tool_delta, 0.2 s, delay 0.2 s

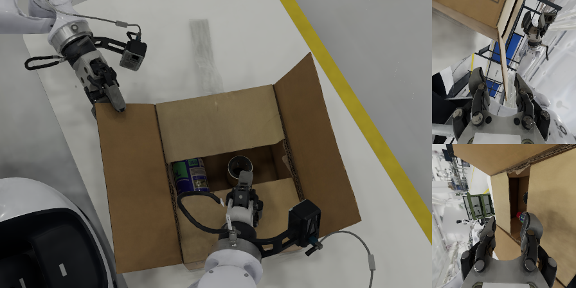R 51 829 195, 16 54 82, 5 83 -56, 51. L -182 857 344, 55 16 -82, 38 -92 7, 56. Camera 1052, 0 95 31, 100 0 0

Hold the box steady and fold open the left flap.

R489473550500495494513 L499500506500500500444
